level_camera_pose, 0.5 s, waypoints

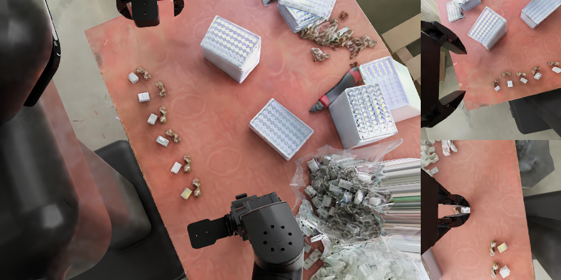R 79 936 62, 0 100 1, -30 0 95, 17. L -132 819 527, 0 100 0, -100 0 -10, 94. Camera 952, 0 96 27, 100 0 0
R520734266500600501470500595017 L467705382500600500400500490094

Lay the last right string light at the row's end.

R516722266500600500455500589010
